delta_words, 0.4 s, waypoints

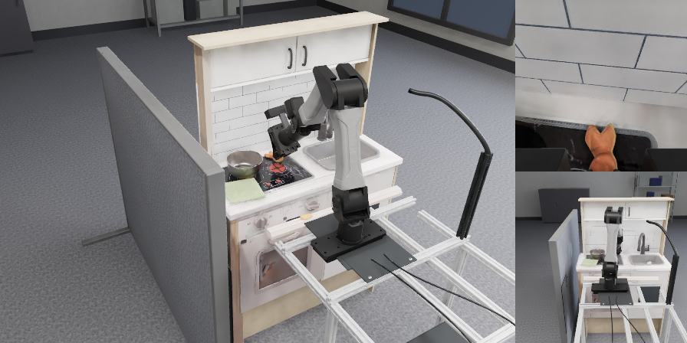R 74 784 1341, -45 66 60, 80 0 59, 17. Camera 801, 0 53 85, 100 -1 0

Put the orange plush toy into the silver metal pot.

R right 10 up 47 near 14 cw 1 close 6
